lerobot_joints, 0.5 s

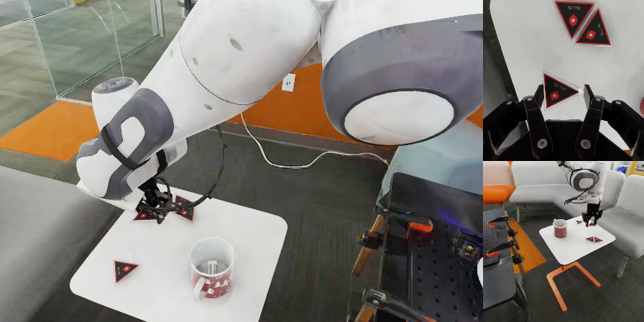R joints 26 73 -30 -77 38 139 74, 695 15 55, 0 -6 -100, -100 2 0, 61. Camera 312 412 632, 29 -73 -61, -91 -40 5
{"j1.pos": 25.8, "j2.pos": 72.9, "j3.pos": -29.6, "j4.pos": -77.2, "j5.pos": 38.1, "j6.pos": 139.5, "j7.pos": 74.5, "grip.pos": 69}

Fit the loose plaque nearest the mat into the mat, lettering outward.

{"j1.pos": 21.6, "j2.pos": 71.5, "j3.pos": -26.1, "j4.pos": -76.7, "j5.pos": 31.8, "j6.pos": 140.2, "j7.pos": 49.2, "grip.pos": 24}
